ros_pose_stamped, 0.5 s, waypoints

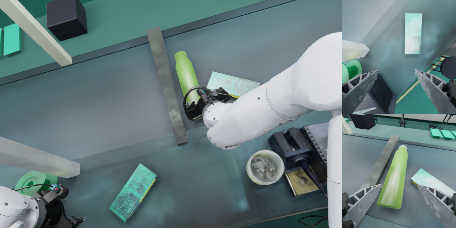R 504 -93 85, 71 11 -69, 19 -98 4, 82. L 231 344 162, 6 -6 -100, -73 -68 0, 82. Camera 141 -47 857, 39 8 -92, -21 -96 -17
right_pose: {position: {x: 0.5039, y: -0.0930, z: 0.0854}, orientation: {x: -0.915, y: -0.096, z: -0.392, w: 0.018}}
right_gripper: {position: 0.0818}
left_pose: {position: {x: 0.2313, y: 0.3443, z: 0.1617}, orientation: {x: 0.917, y: -0.398, z: 0.039, w: 0.017}}
left_gripper: {position: 0.0815}

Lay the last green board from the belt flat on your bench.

right_pose: {position: {x: 0.5205, y: -0.1514, z: 0.0970}, orientation: {x: -0.917, y: -0.246, z: -0.311, w: 0.044}}
right_gripper: {position: 0.0826}
left_pose: {position: {x: 0.2312, y: 0.3444, z: 0.1616}, orientation: {x: 0.917, y: -0.397, z: 0.039, w: 0.017}}
left_gripper: {position: 0.0826}
